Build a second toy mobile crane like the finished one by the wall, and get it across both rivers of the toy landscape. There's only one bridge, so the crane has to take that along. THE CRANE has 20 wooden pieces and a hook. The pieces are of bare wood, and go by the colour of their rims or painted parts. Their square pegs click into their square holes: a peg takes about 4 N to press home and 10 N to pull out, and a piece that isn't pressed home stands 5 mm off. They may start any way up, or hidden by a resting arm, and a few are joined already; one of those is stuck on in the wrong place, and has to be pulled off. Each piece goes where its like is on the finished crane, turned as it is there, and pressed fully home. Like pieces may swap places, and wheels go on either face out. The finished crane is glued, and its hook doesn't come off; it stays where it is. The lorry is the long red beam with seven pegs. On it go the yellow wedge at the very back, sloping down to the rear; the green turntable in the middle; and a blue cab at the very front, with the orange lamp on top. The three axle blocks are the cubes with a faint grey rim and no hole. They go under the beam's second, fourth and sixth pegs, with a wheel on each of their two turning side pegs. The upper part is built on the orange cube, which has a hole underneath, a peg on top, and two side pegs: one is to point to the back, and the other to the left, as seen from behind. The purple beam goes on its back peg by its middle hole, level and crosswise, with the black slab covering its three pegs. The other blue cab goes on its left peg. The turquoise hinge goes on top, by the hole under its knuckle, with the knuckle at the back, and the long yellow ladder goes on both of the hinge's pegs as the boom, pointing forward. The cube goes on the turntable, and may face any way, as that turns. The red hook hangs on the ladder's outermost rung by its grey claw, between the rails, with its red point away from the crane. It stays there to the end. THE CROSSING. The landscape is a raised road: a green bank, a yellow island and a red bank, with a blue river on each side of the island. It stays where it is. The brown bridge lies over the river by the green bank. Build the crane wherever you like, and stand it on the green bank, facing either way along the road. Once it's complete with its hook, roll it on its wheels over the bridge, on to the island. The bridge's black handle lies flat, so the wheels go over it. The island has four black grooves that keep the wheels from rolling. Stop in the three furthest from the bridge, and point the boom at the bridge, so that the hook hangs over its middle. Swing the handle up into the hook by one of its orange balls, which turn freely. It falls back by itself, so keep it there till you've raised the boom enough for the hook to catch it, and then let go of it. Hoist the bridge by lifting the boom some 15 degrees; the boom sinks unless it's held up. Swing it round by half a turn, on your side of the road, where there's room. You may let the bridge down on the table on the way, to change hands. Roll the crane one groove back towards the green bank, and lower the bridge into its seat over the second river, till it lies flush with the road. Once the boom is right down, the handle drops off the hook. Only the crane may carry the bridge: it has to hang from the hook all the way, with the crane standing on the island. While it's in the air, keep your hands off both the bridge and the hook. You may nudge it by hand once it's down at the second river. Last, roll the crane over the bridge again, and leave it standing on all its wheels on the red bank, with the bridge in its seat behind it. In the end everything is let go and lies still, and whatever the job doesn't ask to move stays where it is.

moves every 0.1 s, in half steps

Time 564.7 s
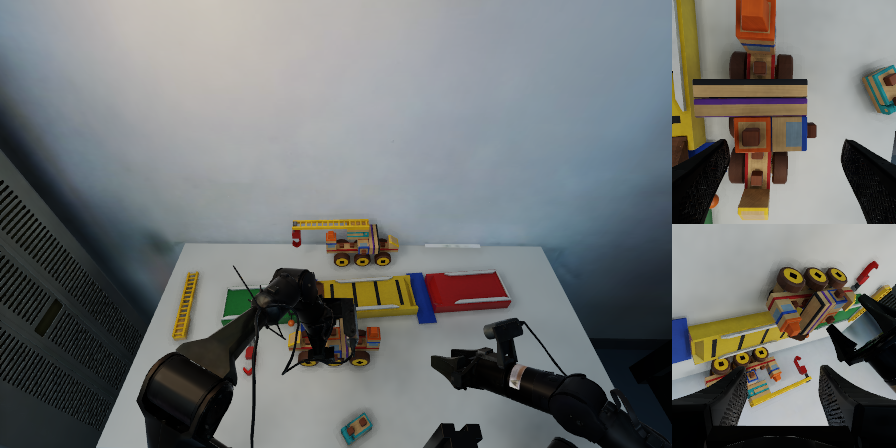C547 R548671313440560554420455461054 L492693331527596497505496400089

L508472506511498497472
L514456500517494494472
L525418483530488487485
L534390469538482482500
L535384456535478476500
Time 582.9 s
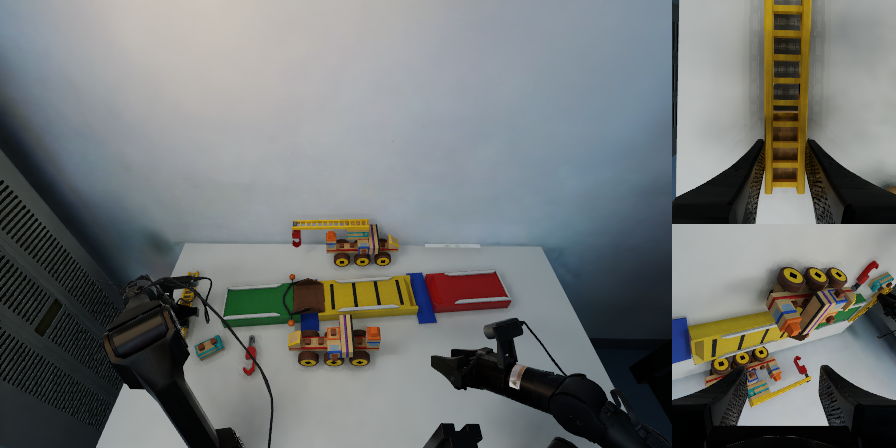C547 R548671313440560554420455461054 L389717354497598517599501513031

L501514499
L501514499
L501514499
L501506499
L501500499
L504480499499496499490
L507458499499494499490
L518448499499478496490
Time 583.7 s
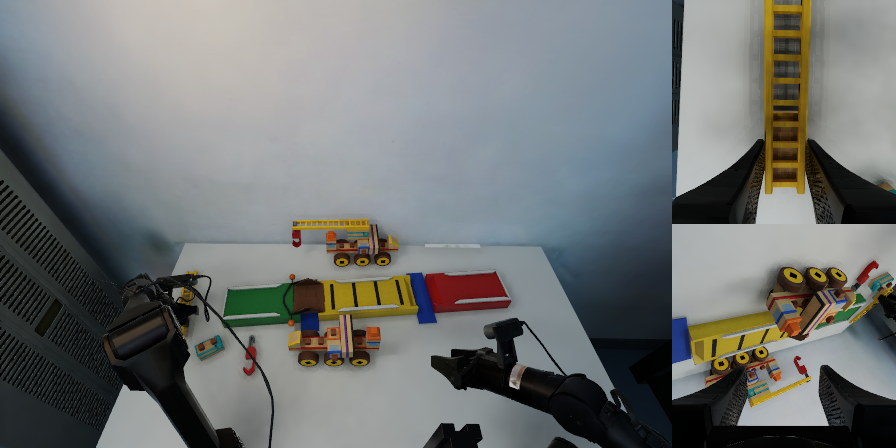C547 R548671313440560554420455461054 L390714354498598517599499517031

L528448497496464496490
L537458497494450494490
L541466496494442494490
L541468493496438496490
L542472489494436497490
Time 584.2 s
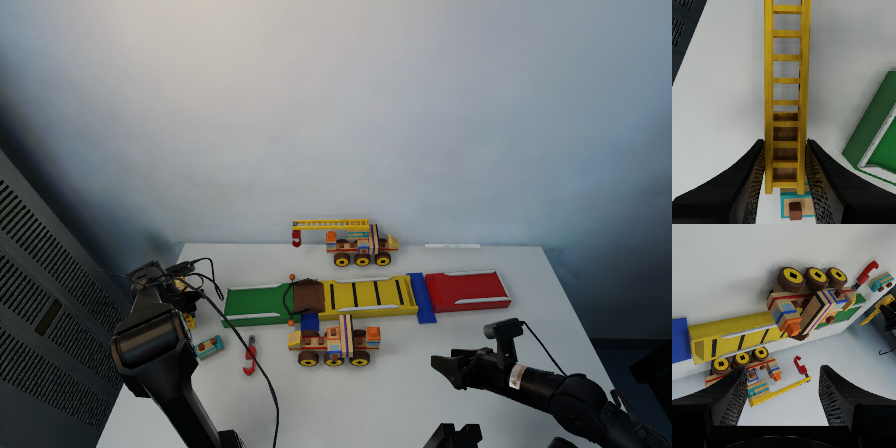C547 R548671313440560554420455461054 L396707355496599515588497547031

L544474484493436496490
L541476482493436499490
L540476480494436500490
L538478479494434500490
L535484479494434500490
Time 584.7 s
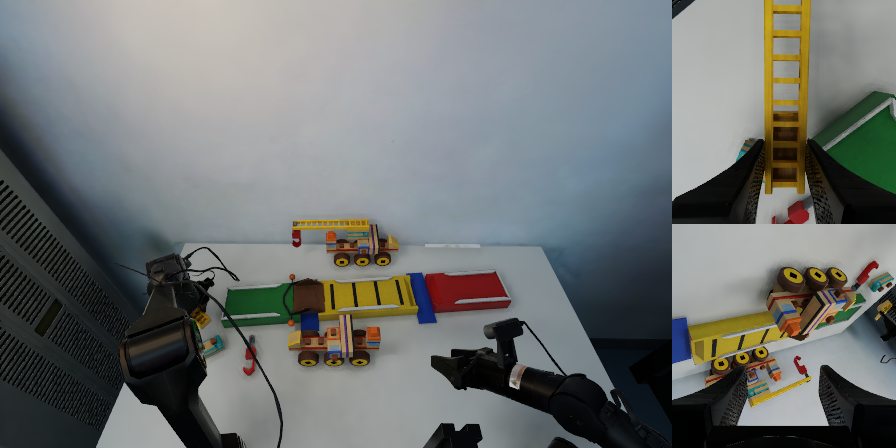C547 R548671313440560554420455461054 L405701353492599510558496581030

L534488477493434501490
L531494474492434503490
L528498474492434506490
L527500473492432509490
L525500474492432509490
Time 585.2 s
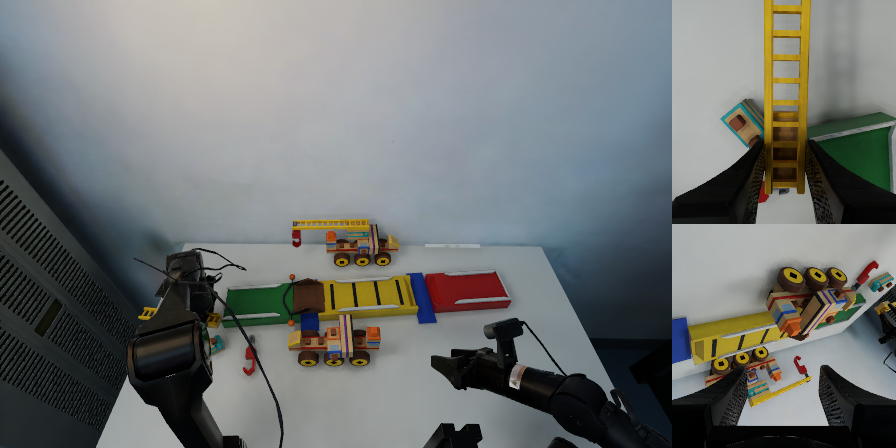C547 R548671313440560554420455461054 L413700350488599501510500599030

L524498473493432510490
L523496474494434511490
L521496473496434516490
L518496473497434517490
L514504475497442517490
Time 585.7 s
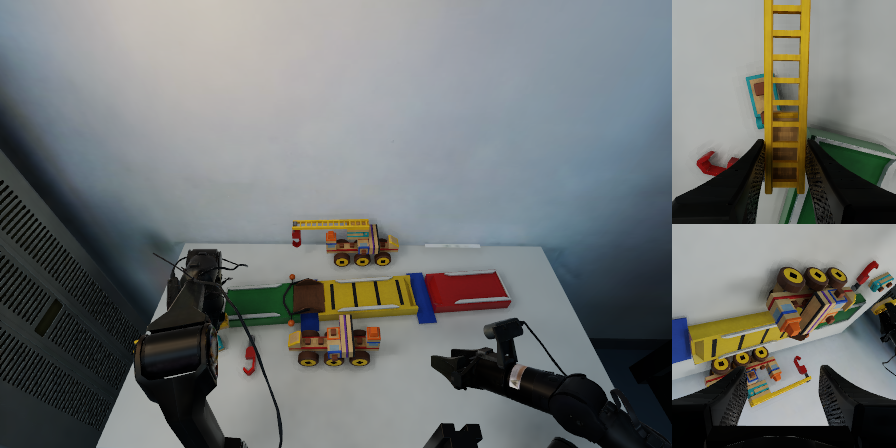C547 R548671313440560554420455461054 L418700347482598493465501594030

L510510476497452514490
L504516482496472510490
L499518484496486507490
L496516487494496506490
L496512493
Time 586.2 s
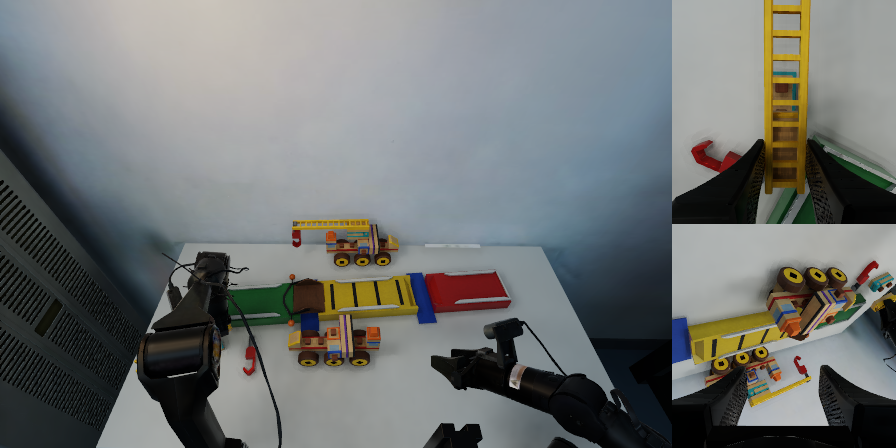C547 R548671313440560554420455461054 L420701344480597489449499586030

L494508497
L494508497
L494506497
L496506499
L494506497
L494506497
L494506497
L496506499
L494506497
L497506497
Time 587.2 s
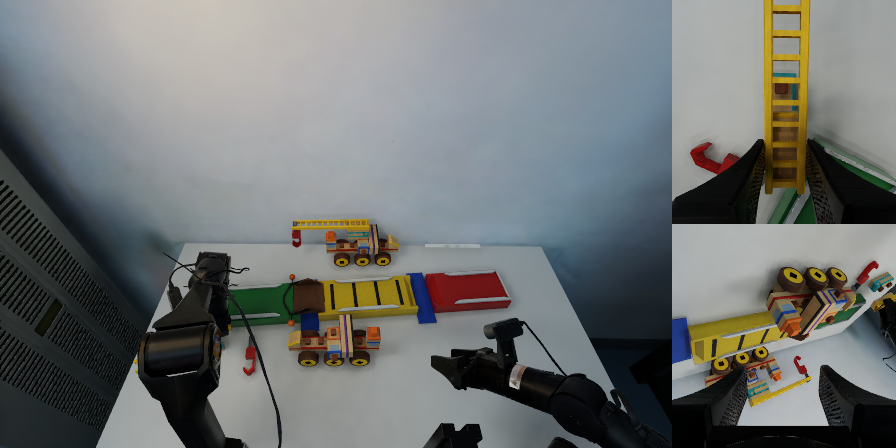C547 R548671313440560554420455461054 L420702344479597489449499586030

L497506497
L497506497
L497506497
L499504499
L497504497
L499504499
L499504499
L499504499
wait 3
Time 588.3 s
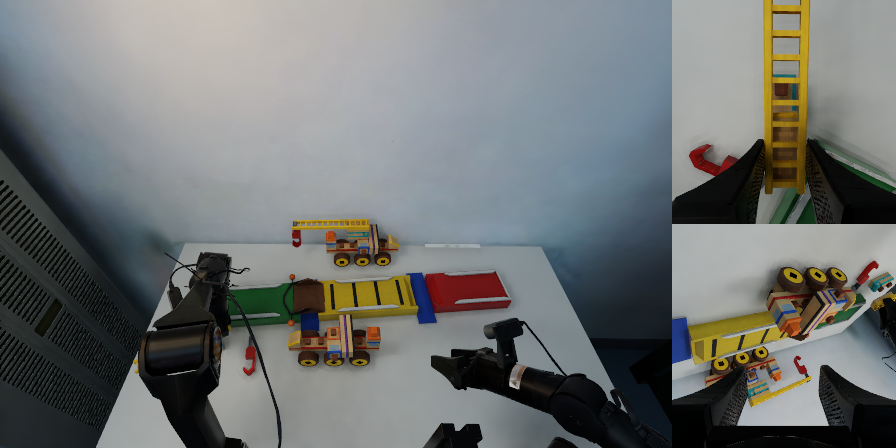C547 R548671313440560554420455461054 L419702344478597488450499586030

hold
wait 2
L492502494
L484504487
L477506483
L472504483499502501490
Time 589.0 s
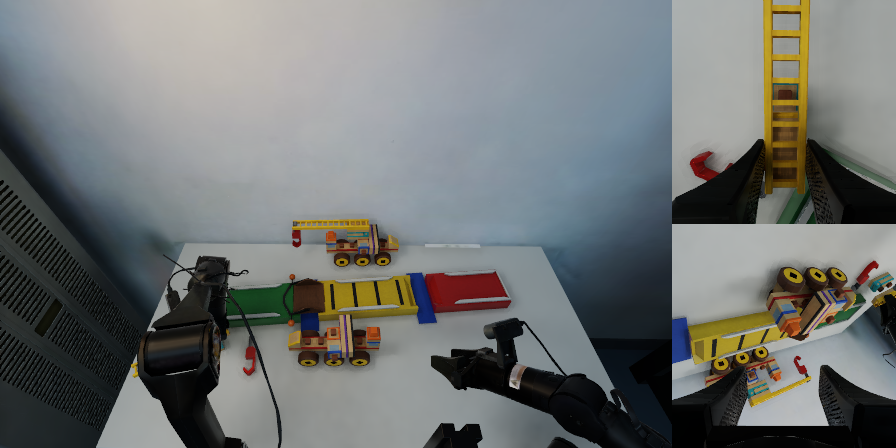C547 R548671313440560554420455461054 L418704342478597487449501586030

L472500486
L477498489
L480498492
L483498492
L483498492
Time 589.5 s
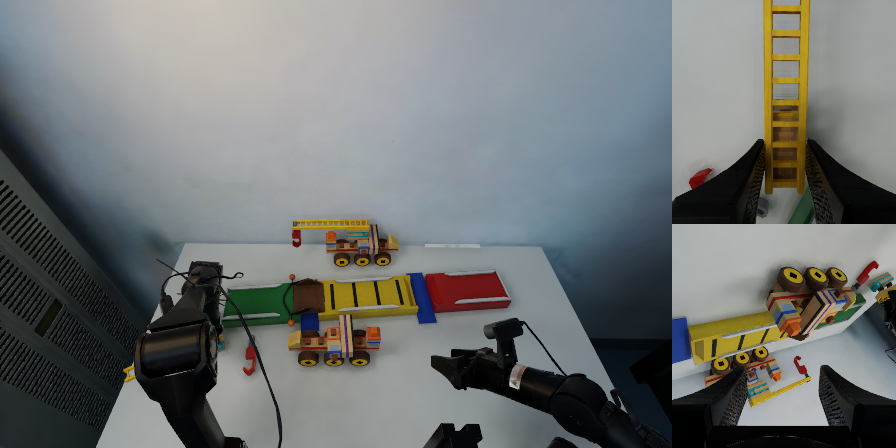C547 R548671313440560554420455461054 L414706340478596486450501587030

L487500496
L490502499
L494498500
L494496500
L496496499
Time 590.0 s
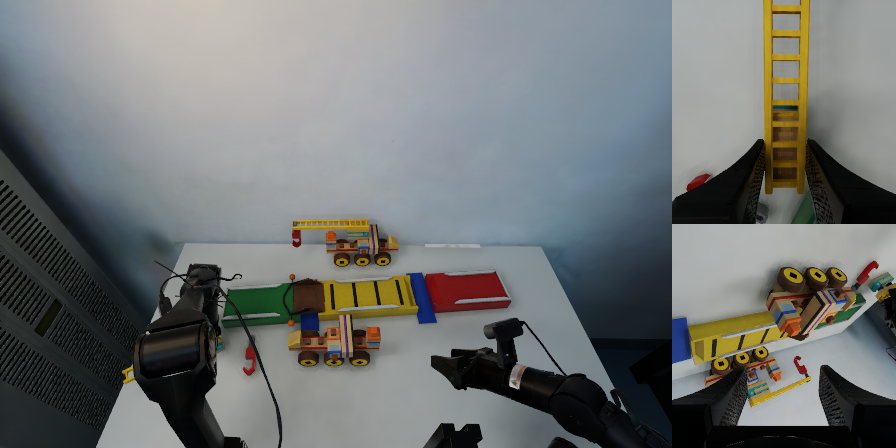C547 R548671313440560554420455461054 L413707339478597487450501587030

L496496499
L496496499
L494494500
L494494500
L497494500
L497494500
L497494500
L497494500
L497494500
L497494500
L497496500
hold
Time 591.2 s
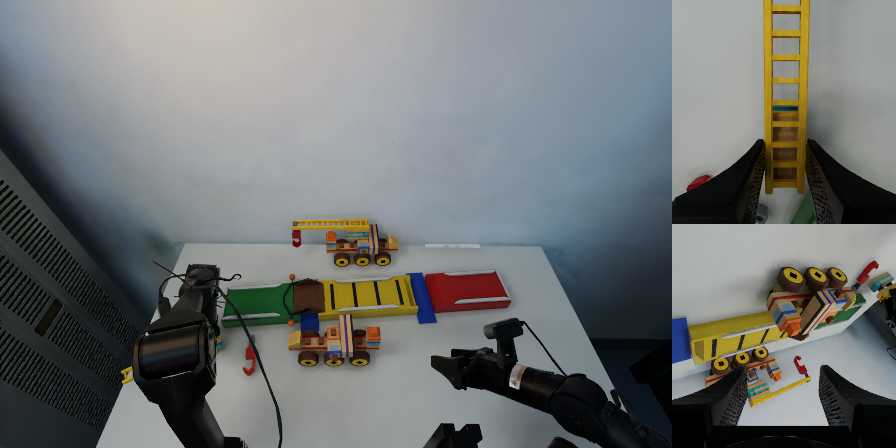C547 R548671313440560554420455461054 L413706339478597487450500587031

hold
hold
hold
L500500500501500499490
hold
hold
hold
hold
L503502503
L504502501
L504502501
L503502500
L503502500
L503502500
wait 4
L501508501
L501514501
L500512500
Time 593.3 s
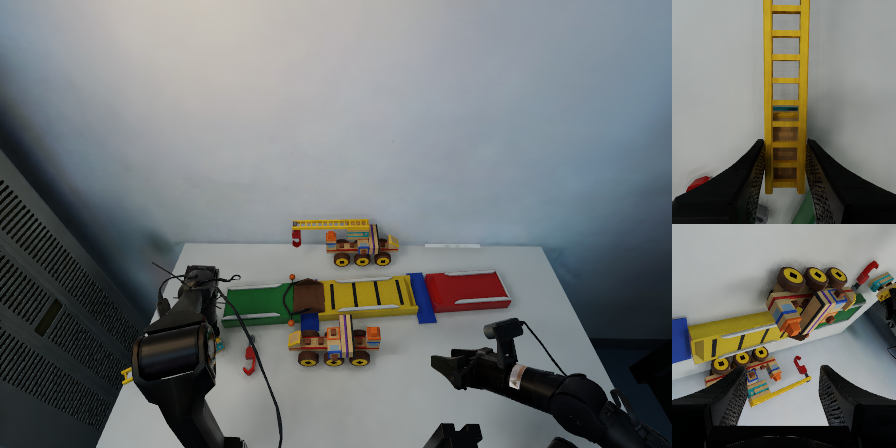C547 R548671313440560554420455461054 L413707339478597488451500587031

L500510500
L504512496496500499490
L506516492494500497490
L506518492493500496490
L507522490493500496490
L507528487490498496490
L507528487490498496490
L507526487493498496490
L507526487493500496490
L507526487490500496490
L507526487490500496490
L507526487493498496490
L507526487493498496490
L507526487492498497490
L507526487492500497490
L506520489493500496490
L503514492494500497490
L501506493496500499490
L500496497497498500490
L500492497
L500486497
L500486497
L499488499
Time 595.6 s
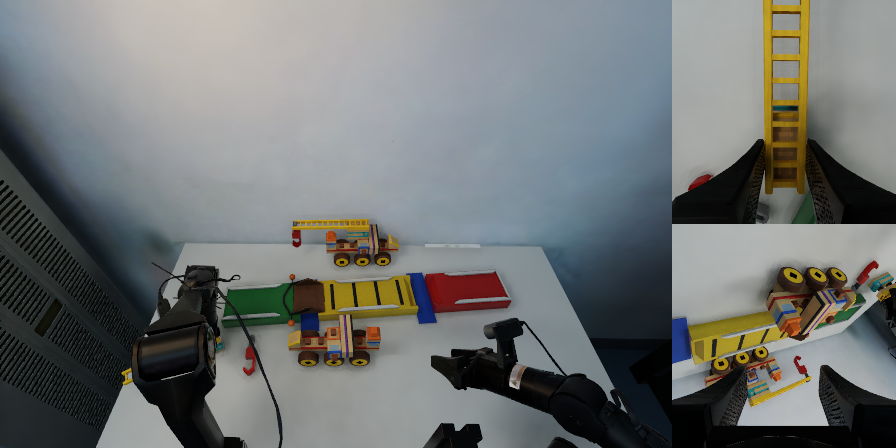C547 R548671313440560554420455461054 L413706339479597487450500587031

L497494503
L497498503500500500490
L496500504
L496502504
L497502506
L497502506
L497502506
L497502506
L497502506
L497500506
L499500504
hold
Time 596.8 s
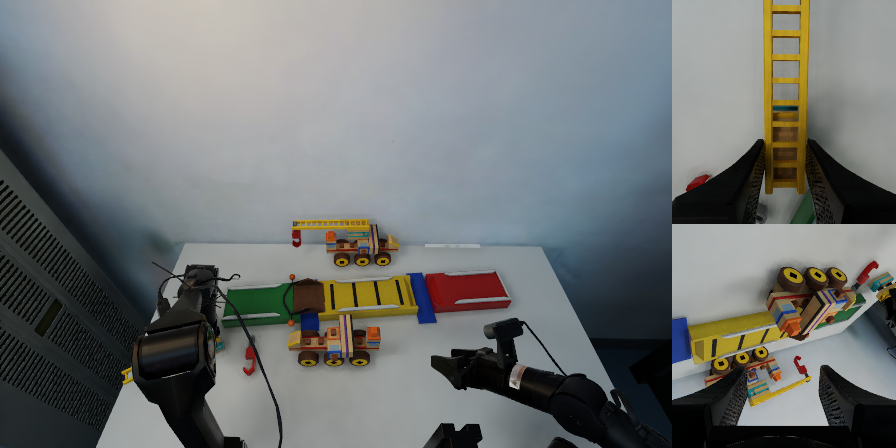C547 R548671313440560554420455461054 L413707339479597487450500587031

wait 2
L496500499504502493490
L493500499510502484490
L493502496514502477490
L494500494517500475490
L499504493513500482490
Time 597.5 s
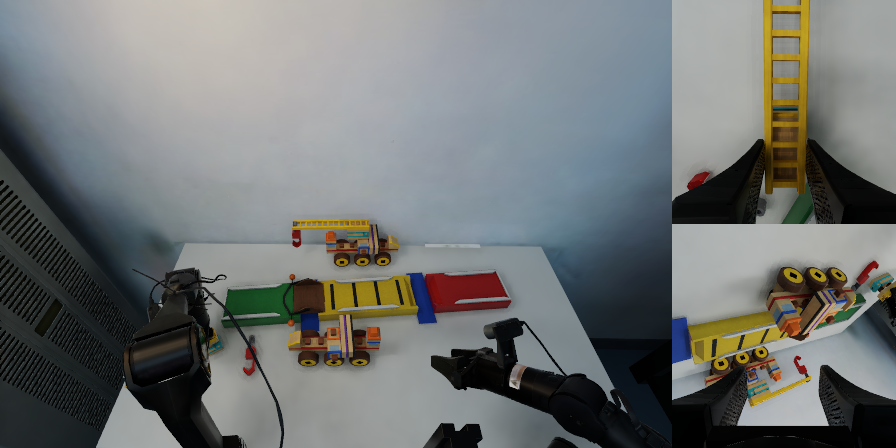C547 R548671313440560554420455461054 L411707339491599494450500587031

L503504494507502490490
L504504496
L504504496
L504504496
L504504496
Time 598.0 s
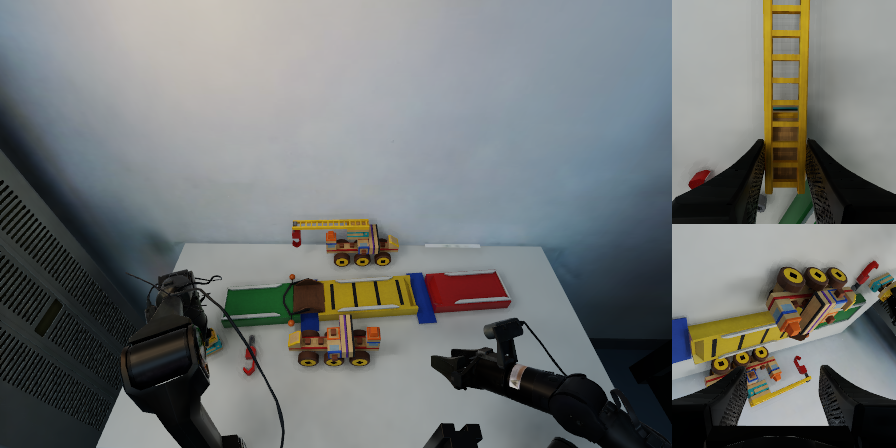C547 R548671313440560554420455461054 L410707339493600496451500587031

L504504496
L504502496
L504502496
L503502497
L503502497
L504502496
L504502496
L503502497
L503502497
L504502496
L504502496
L503502497
L503502497
L503502497
L504502496
L503502497
L503502497
L503502497
L503502497
L503502497
L503502497
L500498497
L500494497
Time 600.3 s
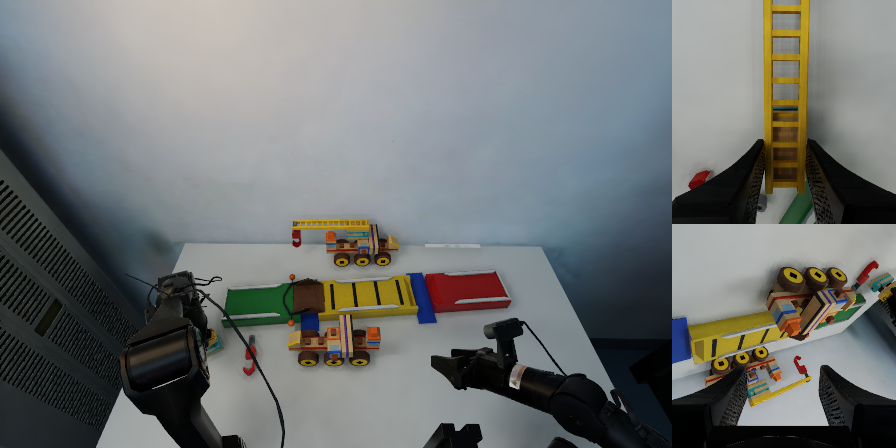C547 R548671313440560554420455461054 L411707339493600497451499587031

L499492499
L497492500
L497492500
L500494500
L500498500
L501502499
L501502499
L503504500
L503504497
L503504497
L503504497
L503504497
L501504496
L501504496
L501504496
L501504496
L500498497
L499494499
L499492499
L499490501
L499492501
L500492500
L500496500
L500500500
L501502499
L501504499
L501504499
L501504496
L501504496
L501504496
L501504496
L501504496
L501504496
L501504496
L500498497
L499494499
L499492499
L499490501
L500492500
L500494500
L500496500
L500500500
L501502499
L501504499
L501504499
L501504496
L501504496
L501504496
L501504496
L501504496
L501504496
L501504496
L500498497
L499494499
L499492499
L499490501
L499492501
L500494500
L500496500
L500500500
L501502499
L501504499
L501504499
L501504496
L501504496
L501504496
L501504496
L501504496
L501504496
L501504496
L503512497
L504518499
L503518497
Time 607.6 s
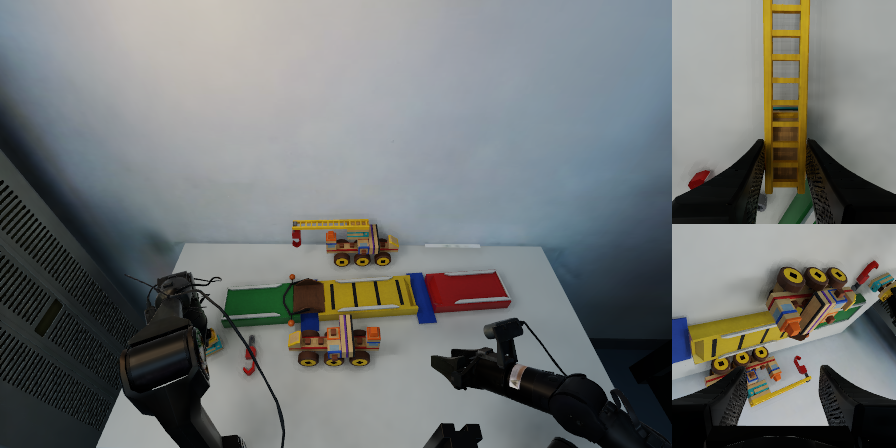C547 R548671313440560554420455461054 L411707339493600498451499587031

L503518497
L503518497
L507522496494500497490
L511526491492500497490
L513526490490500496490
L514532489492500494490
L516536487490500493490
L516536487490500493490
L516534490490500493490
L516534490490500493490
L514534489490500493490
L514534489490500493490
L514534489490500493490
L514534489490500493490
L514534489490500493490
L514534489490500493490
L513528490492500494490
L510522493493500496490
L507516493494500497490
L503508494496500499490
L501500496
L500492497497500500490
L497490497
L497488497
L499488499
L500490497
L500494497
L500498497
L500500497499500499490
L500502497
hold
hold
L501502496
L501502496
hold
hold
hold
hold
L501502499
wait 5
L503502497
L503502497
L503502497
L503502497
L503502497
L503502497
L503502497
L503502497
L503502497
L504502499
L504504499
L504504499
L503504497
L503504497
L503504497
L503504497
L504504499
L504504499
L503504497
L504510499
L504516499
L504516499
L504516496
L510518493496500496490
L513522490494500494490
L514524489492500494490
L516528487492500494490
L517532486490500493490
L518532487490500493490
L517532489491500492490
L517532489490500493490
L517530489490500493490
L517530489493500493490
L517530489493500493490
L517532489490500493490
L517532489490500493490
L517530489491500492490
L514526489493500493490
L513522490493500496490
